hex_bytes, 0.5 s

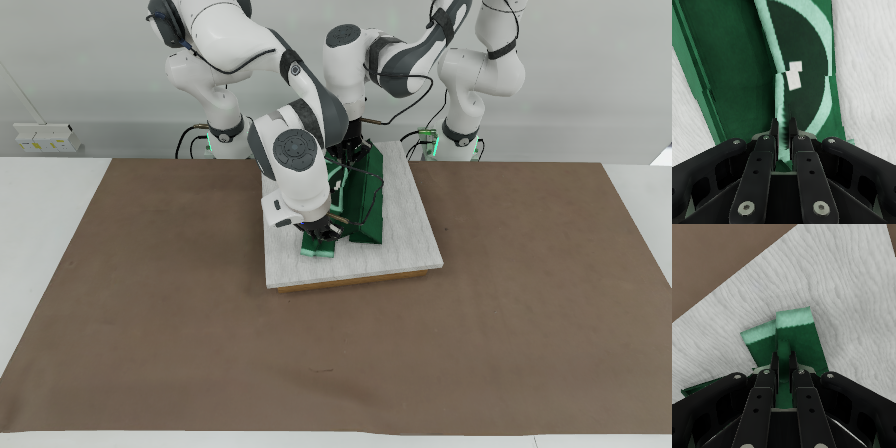R -30 747 505, 8 98 18, -90 0 43, 12. L 40 730 722, 5 100 -5, -94 6 34, 11. Camera 880, 1 81 59, 100 -2 0

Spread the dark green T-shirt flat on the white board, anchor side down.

78B9841BCB81759B07FEE9445991C7A88819BD9FFF
